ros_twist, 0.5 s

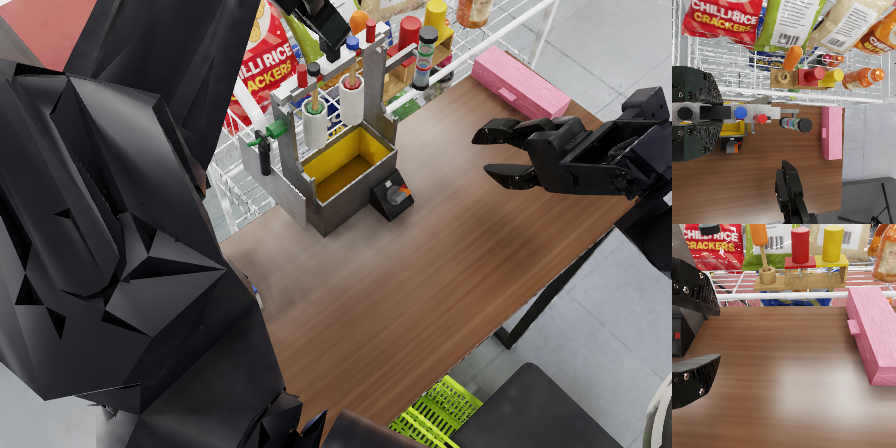R 416 -168 101, 71 0 -71, -71 -1 -71, 43. L 553 -1 329, 0 -47 -88, -100 -2 1, 14. Camera 178 310 774, 38 -31 -87, -65 -76 -1

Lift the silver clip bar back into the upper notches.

right_twist: {linear: {x: 0.000, y: 0.000, z: 0.000}, angular: {x: 0.00, y: 0.00, z: 0.00}}
right_gripper: {position: 0.043}
left_twist: {linear: {x: 0.005, y: 0.001, z: -0.006}, angular: {x: 0.00, y: 0.01, z: 0.00}}
left_gripper: {position: 0.000}
